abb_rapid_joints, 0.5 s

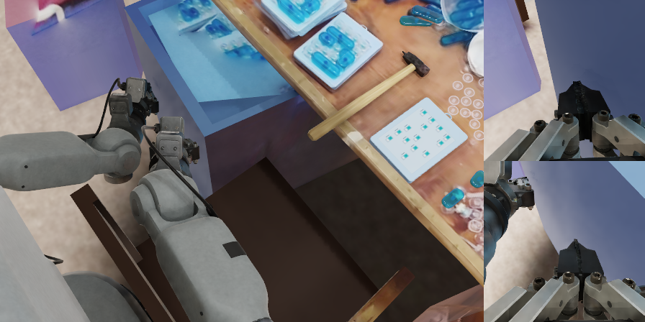R joints -24 81 -64 84 62 -23 33, 359 261 -192, 41 56 -72, 80 -60 -1, 0. L joints 69 -69 -11 -65 -49 -18 -43, 398 481 -320, 55 63 -55, 75 -66 0, 0. Camera 171 -198 777, 24 32 -92, 80 -60 0
T_ROB_R: MoveAbsJ [-24.3,81.1,-64.3,83.9,61.5,-23.3,32.6], vmax, fine, tool0;
T_ROB_R: g_MoveTo 0.0;
T_ROB_L: MoveAbsJ [68.7,-68.7,-10.9,-64.6,-49.2,-17.7,-43.0], vmax, fine, tool0;
T_ROB_L: g_MoveTo 0.0;

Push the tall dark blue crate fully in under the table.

T_ROB_R: MoveAbsJ [-13.6,82.8,-65.8,82.1,68.7,-32.3,24.7], vmax, fine, tool0;
T_ROB_L: MoveAbsJ [67.6,-69.1,-10.8,-63.0,-49.2,-17.8,-42.6], vmax, fine, tool0;
